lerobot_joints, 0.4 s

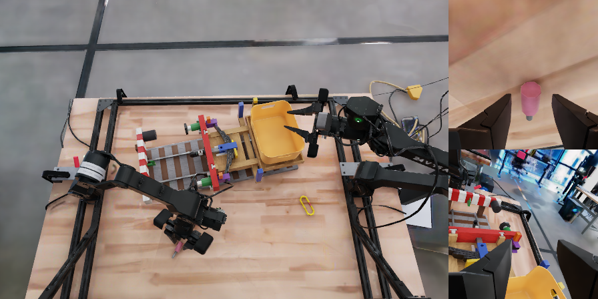R joints -30 39 35 -7 -12 -27, 115 -187 291, 29 94 -18, 89 -20 41, 35. L joints -17 123 80 -57 28 -74, -179 145 21, -41 24 -88, -51 -86 0, 32. Camera -315 -10 1017, 43 1 -90, -1 -100 -1
{"right_j1.pos": -29.8, "right_j2.pos": 39.3, "right_j3.pos": 35.3, "right_j4.pos": -7.4, "right_j5.pos": -11.6, "right_j6.pos": -26.8, "right_grip.pos": 44, "left_j1.pos": -17.1, "left_j2.pos": 122.6, "left_j3.pos": 80.5, "left_j4.pos": -56.6, "left_j5.pos": 27.7, "left_j6.pos": -73.8, "left_grip.pos": 40}

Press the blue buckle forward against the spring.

{"right_j1.pos": -29.8, "right_j2.pos": 39.3, "right_j3.pos": 35.3, "right_j4.pos": -7.4, "right_j5.pos": -11.6, "right_j6.pos": -26.8, "right_grip.pos": 45, "left_j1.pos": -17.5, "left_j2.pos": 122.9, "left_j3.pos": 79.9, "left_j4.pos": -55.5, "left_j5.pos": 27.8, "left_j6.pos": -74.2, "left_grip.pos": 39}
